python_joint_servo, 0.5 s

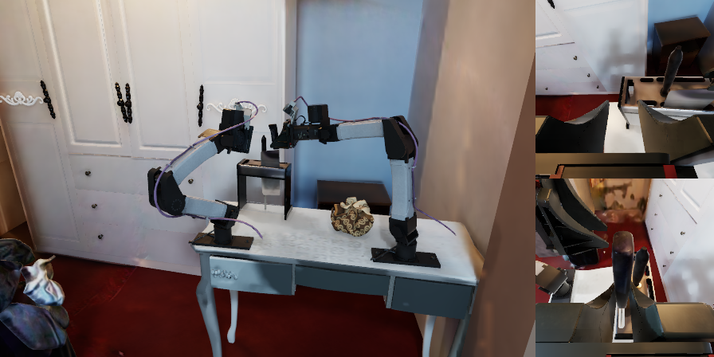R joints 55 99 85 5 -28 -5, 242 168 308, 12 98 -13, 99 -12 2, 16. L joints -30 28 49 -35 -31 2, 214 290 300, 98 3 -19, 0 -99 -15, 41. Camera -1103 -40 674, 92 16 -35, 17 -99 0
right.servo_j([0.959, 1.720, 1.482, 0.094, -0.485, -0.090])
right.gripper.move(0.016)
left.servo_j([-0.519, 0.482, 0.863, -0.605, -0.540, 0.035])
left.gripper.move(0.041)

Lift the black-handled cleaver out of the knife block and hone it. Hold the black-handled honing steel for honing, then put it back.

right.servo_j([0.963, 1.724, 1.292, 0.287, -0.476, -0.097])
right.gripper.move(0.000)
left.gripper.move(0.042)
